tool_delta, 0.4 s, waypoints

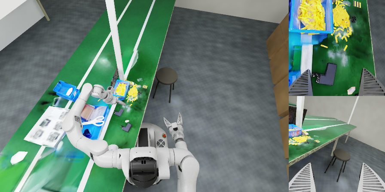R 227 1144 544, -7 34 94, 94 -29 17, 118. L -232 1205 694, 31 93 20, 94 -26 -23, 119. Camera 1334, 0 84 55, 100 0 0

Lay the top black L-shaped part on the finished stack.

L501498503514482515500
